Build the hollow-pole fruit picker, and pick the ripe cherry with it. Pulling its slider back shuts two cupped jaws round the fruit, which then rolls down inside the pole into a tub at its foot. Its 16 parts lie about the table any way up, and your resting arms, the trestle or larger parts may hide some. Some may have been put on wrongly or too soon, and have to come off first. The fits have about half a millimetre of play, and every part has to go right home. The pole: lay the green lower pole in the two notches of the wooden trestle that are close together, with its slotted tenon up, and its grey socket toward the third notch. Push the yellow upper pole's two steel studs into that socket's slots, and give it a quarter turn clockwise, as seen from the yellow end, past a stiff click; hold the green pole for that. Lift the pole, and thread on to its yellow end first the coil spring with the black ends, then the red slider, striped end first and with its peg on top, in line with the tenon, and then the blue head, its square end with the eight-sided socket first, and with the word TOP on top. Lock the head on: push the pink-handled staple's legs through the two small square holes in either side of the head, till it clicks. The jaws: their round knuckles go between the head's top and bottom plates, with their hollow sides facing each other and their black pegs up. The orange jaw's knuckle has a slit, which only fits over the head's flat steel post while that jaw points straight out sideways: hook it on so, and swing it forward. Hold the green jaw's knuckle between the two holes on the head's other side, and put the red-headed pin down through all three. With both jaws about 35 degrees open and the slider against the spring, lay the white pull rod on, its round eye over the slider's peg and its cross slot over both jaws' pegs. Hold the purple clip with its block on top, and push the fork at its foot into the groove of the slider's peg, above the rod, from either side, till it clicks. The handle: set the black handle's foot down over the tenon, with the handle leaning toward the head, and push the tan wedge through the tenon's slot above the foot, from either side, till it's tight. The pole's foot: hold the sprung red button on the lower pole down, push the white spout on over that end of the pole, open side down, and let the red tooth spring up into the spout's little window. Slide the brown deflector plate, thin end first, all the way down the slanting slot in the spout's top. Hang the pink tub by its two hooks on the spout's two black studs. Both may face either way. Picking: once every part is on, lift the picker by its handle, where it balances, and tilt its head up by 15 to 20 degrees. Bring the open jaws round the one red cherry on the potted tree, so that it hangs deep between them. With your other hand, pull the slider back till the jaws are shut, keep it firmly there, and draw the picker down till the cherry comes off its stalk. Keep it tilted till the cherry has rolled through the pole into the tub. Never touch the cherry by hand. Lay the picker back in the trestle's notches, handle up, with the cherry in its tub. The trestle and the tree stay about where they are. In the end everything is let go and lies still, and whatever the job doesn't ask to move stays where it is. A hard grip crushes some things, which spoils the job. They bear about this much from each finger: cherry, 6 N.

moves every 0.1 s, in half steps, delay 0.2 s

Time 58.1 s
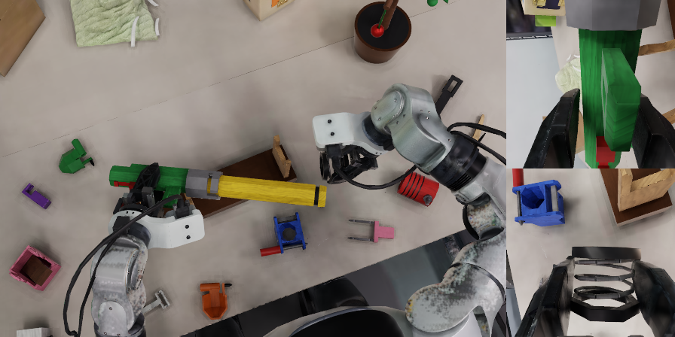C573 R525709313451585479495521598041e575672290 L463698309516552584500585447030e454702235

R505436434459520495490
R505440441460522493490
R502444448463522492490
R498466466477514494490e500468500
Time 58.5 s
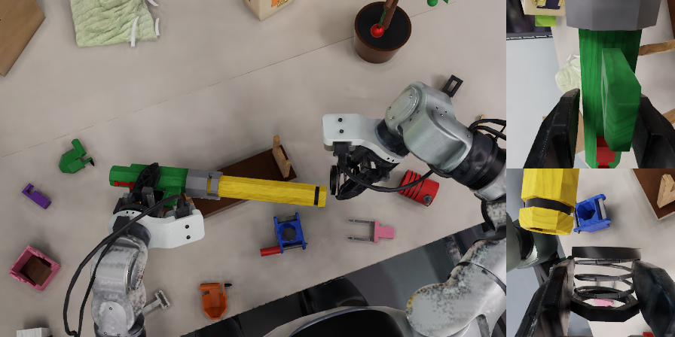C573 R527698302451581468509541591041e577664290 L463698309516552584500585447030e454702235

R499484483488506498490e501478498
R500498494494502500490
hold
hold
